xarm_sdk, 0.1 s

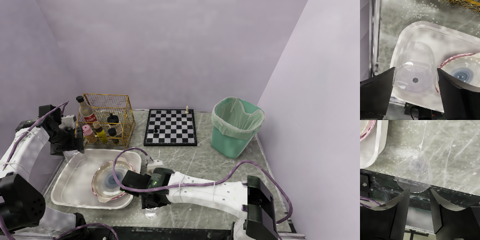R 110 28 141, 37 16 -91, 21 -97 -9, 35. L 298 418 173, 39 16 -91, 26 -96 -5, 72. Camera -99 -64 803, 70 0 -71, 3 -100 2
right.set_servo_cartesian([109.9, 27.7, 140.6, -174.3, -23.3, 9.6])
right.set_gripper_position(350)
left.set_servo_cartesian([298.1, 418.1, 173.0, -176.6, -24.6, 13.8])
left.set_gripper_position(716)

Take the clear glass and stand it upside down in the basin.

right.set_servo_cartesian([119.4, 12.5, 132.4, -179.1, -24.6, 9.7])
right.set_gripper_position(353)
left.set_servo_cartesian([300.6, 406.8, 168.1, -180.3, -25.0, 14.9])
left.set_gripper_position(313)
